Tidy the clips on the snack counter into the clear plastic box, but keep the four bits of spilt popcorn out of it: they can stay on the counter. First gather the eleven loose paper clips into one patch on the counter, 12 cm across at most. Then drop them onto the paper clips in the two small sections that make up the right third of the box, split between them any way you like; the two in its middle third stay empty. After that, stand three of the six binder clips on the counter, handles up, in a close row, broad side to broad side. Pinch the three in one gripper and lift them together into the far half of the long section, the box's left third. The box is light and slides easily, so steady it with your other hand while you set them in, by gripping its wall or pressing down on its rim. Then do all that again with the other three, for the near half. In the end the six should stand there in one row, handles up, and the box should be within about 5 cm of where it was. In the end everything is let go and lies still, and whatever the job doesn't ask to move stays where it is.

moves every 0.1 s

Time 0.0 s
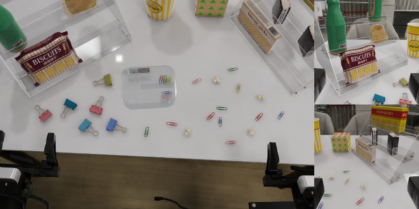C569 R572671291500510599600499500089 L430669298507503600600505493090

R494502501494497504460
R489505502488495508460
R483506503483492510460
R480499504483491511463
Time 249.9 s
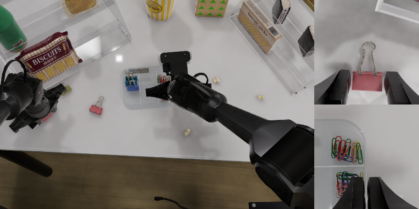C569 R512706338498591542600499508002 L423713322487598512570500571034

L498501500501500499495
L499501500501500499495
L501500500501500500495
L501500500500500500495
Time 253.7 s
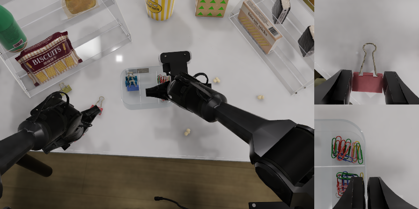C569 R512706338498591542600499508002 L446711308490598515576498565031

L499509496
L498508497
L498508496
L499508496
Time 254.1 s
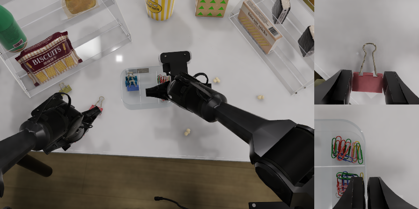C569 R512706338498591542600499508002 L446712307490598514576498565031

L499506497
L499503498
hold
hold
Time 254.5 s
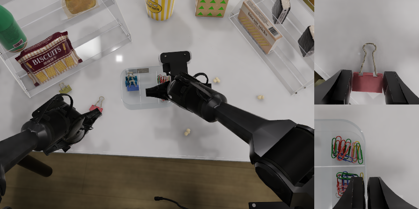C569 R512706338498591542600499508002 L446713307489598514577500564031

hold
hold
L500500500500500500514
L500500500500500500511
L500500500500500500506
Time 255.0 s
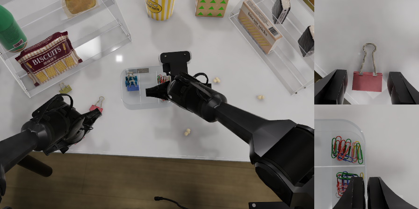C569 R512706338498591542600499508002 L446713307489598514577500564042

hold
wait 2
L500491500502500498500
L500482500504500496500
L501468499501502489500
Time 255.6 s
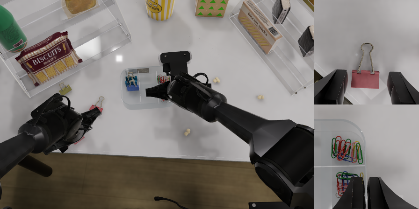C569 R512706338498591542600499508002 L446710307492598517577496563042

L501459498496503483500
L504469494490505481500
L509482493487506481500
L509495494486505484500
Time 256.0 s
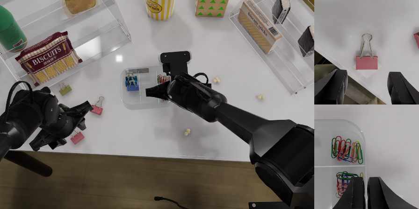C569 R512706338498591542600499508002 L446702306507599508578490561042

L508501496487503485500
L507504498487501486500
L506505499487500484500
L507504500487499481500
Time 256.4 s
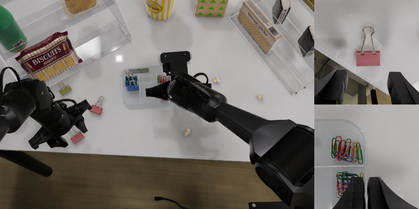C569 R512706338498591542600499508002 L447705305521597491579489561042

L507501500490499484500
L507497499495499489500
L507495499497499493500
L507494499498498494500
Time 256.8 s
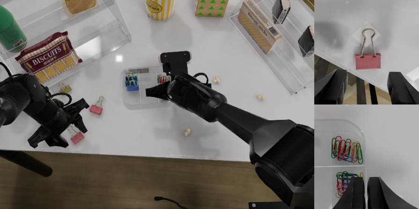C569 R512706338498591542600499508002 L447706305528595486578486561042

L507494498498498495500
L507494499498498495500
L506495499499499496500
L504496500
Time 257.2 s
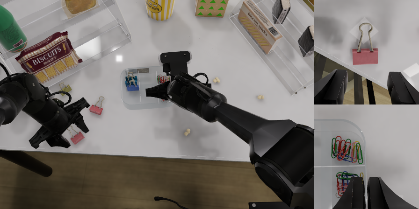C569 R512706338498591542600499508002 L448705305531594485577485563042

L502498500
hold
hold
hold
L497506503495500502500
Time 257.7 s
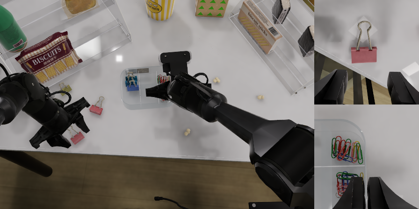C569 R512706338498591542600499508002 L449705305532593485576484563042

L493513506490500503500
L492519506487500505500
L492521503486500506500
L494518500490500505500
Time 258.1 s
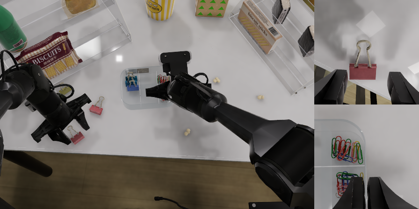C569 R512706338498591542600499508002 L447710308529592474576494564042

L495515497493500503500
L497509496496501502495
L498505496498501502495
L498502498499501502495
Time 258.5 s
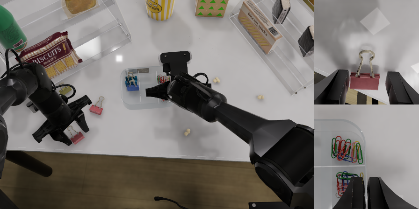C569 R512706338498591542600499508002 L447713307529591471576497565038

L498502498499501502495
L498502498499501502495
L498502497499501502495
L498501498499501502495
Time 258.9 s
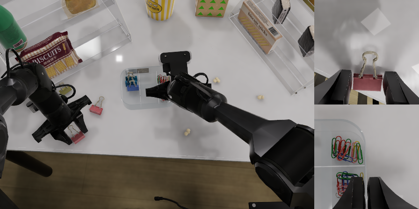C569 R512706338498591542600499508002 L446713307528591470576498565032

L499501498499501501495
L500501498500500501495
L500501498500500500495
L500501499500500500495
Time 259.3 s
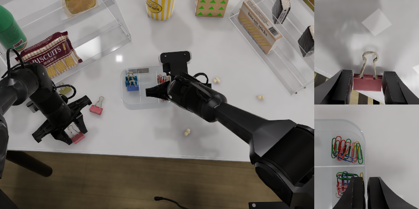C569 R512706338498591542600499508002 L446713307527592470576499564030

L500495499503500499508
L500490499505500499500
L500486499508500498500
L500484501510500497500
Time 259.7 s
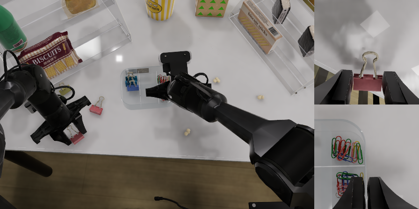C569 R512706338498591542600499508002 L446711306527592473577497564030

L500488501508500497500
L500493503505500498500
L501497503503499498500
L501498503502498498500
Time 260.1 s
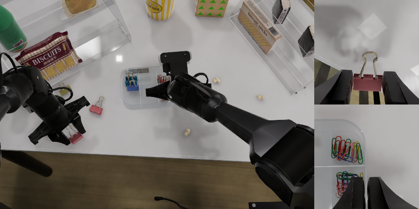C569 R512706338498591542600499508002 L446709306528593476578493562030

L501498503502498498500
L500498504502498498500
L500499503
L500499502
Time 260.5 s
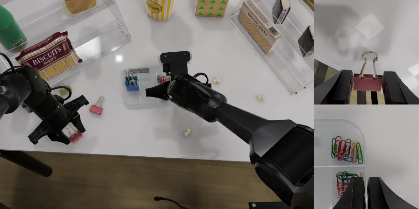C569 R512706338498591542600499508002 L446708306529593478577491563030

hold
hold
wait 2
L499495503505499500500
L498489507510497500500
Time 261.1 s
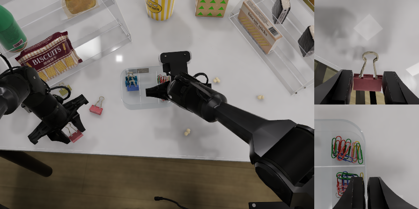C569 R512706338498591542600499508002 L446707307530594481576489564030

L498489508516494499500
L497492508520491498500
L497496509522490498500
L496497511524489499500
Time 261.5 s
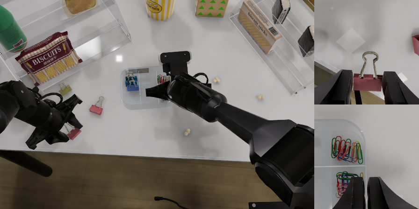C569 R512706338498591542600499508002 L445704308533594500570475567030

L496497514525490501500
L495497516525490502500
L493497520525491505500
L492497523526491507500
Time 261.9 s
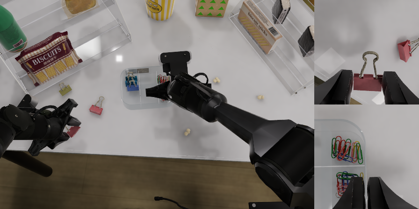C569 R512706338498591542600499508002 L445704309533591526563459566030

L491496526526492510500
L491496528525493512500
L490496530524493515500
L488496532523494518500
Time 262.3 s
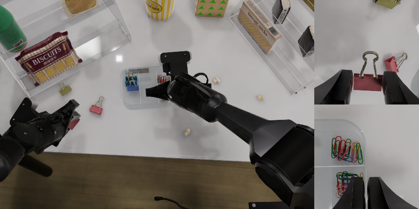C569 R512706338498591542600499508002 L444704316521583552563448558030

L487495532521494522500
L487495532519495525500
L486496531516495527500
L485495529514495529500
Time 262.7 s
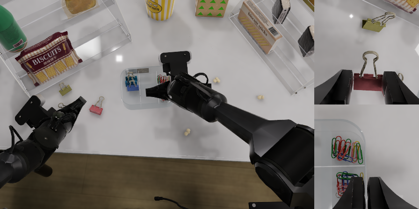C569 R512706338498591542600499508002 L443705322505576565570451553030

L487493529512495530500
L489490531512495531500
L490488530511494531500
L491487528511494531500
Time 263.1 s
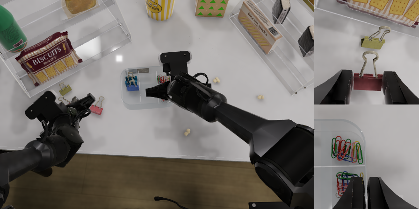C569 R512706338498591542600499508002 L441707328479569569579470554030

L492485526510494532500
L492484524510493532500
L493483522509492532500
L494482520509492532500
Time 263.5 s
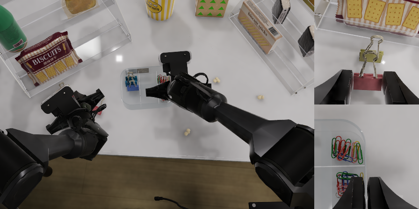C569 R512706338498591542600499508002 L440708332457558569580490559030

L495480516509495524500
L495479512508498517500
L495479510508500512500
L496479510508500510500
